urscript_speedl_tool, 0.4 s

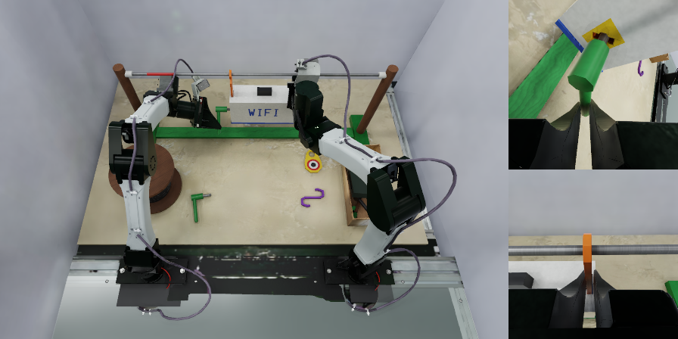R 138 711 671, 1 15 99, 100 0 -1, 6. L -119 858 637, 92 38 13, 36 -65 -67, 11. Camera 957, 1 88 48, 100 -1 0

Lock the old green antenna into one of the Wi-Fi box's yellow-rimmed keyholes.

speedl(in_tool([0.000, 0.000, 0.000, 0.00, 0.00, 0.00]), a=5) # right
rq_move(255) # right
speedl(in_tool([0.004, 0.004, 0.015, 0.01, 0.00, 0.05]), a=5) # left
rq_move(255) # left
